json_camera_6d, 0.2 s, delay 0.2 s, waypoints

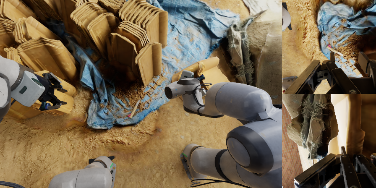R 410 -103 932, 78 -28 56, -45 39 81, 10. L -314 13 565, 17 28 95, -13 -95 30, 49. Camera 1015, 0 -30 -95
{"right": {"position": [0.410, -0.103, 0.932], "rotation": [0.447, 0.877, -0.177, -0.446, 0.389, 0.806], "gripper": 0.010}, "left": {"position": [-0.314, 0.013, 0.565], "rotation": [-0.978, 0.169, 0.125, -0.125, -0.946, 0.299], "gripper": 0.049}}

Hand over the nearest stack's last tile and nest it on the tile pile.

{"right": {"position": [0.386, -0.070, 0.980], "rotation": [0.436, 0.879, -0.191, -0.567, 0.433, 0.701], "gripper": 0.040}, "left": {"position": [-0.314, 0.013, 0.565], "rotation": [-0.977, 0.170, 0.127, -0.126, -0.946, 0.298], "gripper": 0.049}}
